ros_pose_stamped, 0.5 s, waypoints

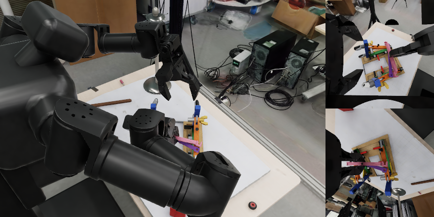R 382 -72 140, 49 22 -84, 66 54 52, 14. L 490 21 195, 16 -30 -94, -50 79 -34, 108. Camera -52 -630 977, 40 59 -70, 83 -56 0
right_pose: {position: {x: 0.3823, y: -0.0719, z: 0.1397}, orientation: {x: 0.427, y: 0.860, z: 0.215, w: 0.178}}
right_gripper: {position: 0.0141}
left_pose: {position: {x: 0.4900, y: 0.0206, z: 0.1952}, orientation: {x: -0.271, y: 0.947, z: -0.171, w: 0.035}}
left_gripper: {position: 0.1078}

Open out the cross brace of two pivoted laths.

right_pose: {position: {x: 0.3802, y: -0.0724, z: 0.1385}, orientation: {x: 0.424, y: 0.862, z: 0.216, w: 0.173}}
right_gripper: {position: 0.0000}
left_pose: {position: {x: 0.4895, y: 0.0207, z: 0.1954}, orientation: {x: -0.271, y: 0.947, z: -0.171, w: 0.035}}
left_gripper: {position: 0.1077}
